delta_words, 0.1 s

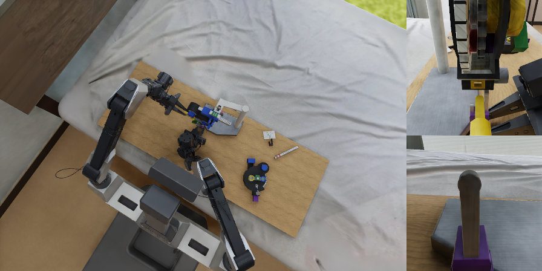R -7 1196 320, 42 44 79, 89 -5 -45, 24. L -86 1101 372, 77 50 -41, -47 -1 -89, 15. Camera 1229, 0 97 23, 100 0 0

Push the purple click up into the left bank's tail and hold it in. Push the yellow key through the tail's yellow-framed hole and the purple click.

R left 2 up 15 away 2 tipaway 1 cw 1 close 24 L right 0 tipaway 0 close 15
